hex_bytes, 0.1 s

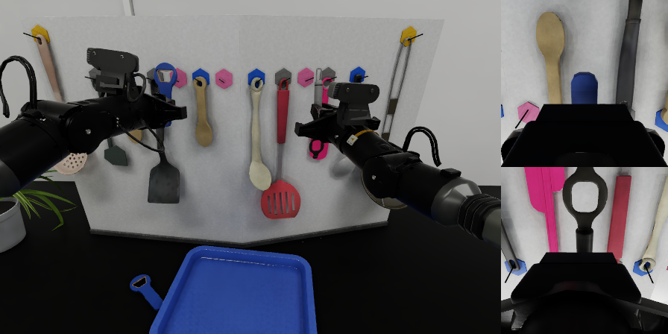R 145 125 532, -22 -17 96, -98 1 -22, 16. L -174 111 512, 23 9 97, -97 -1 23, 29. Camera 549, 0 43 90, 100 0 0

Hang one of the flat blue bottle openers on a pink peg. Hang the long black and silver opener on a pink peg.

8167F6829800800800FFF7FC81582C800800800FFF
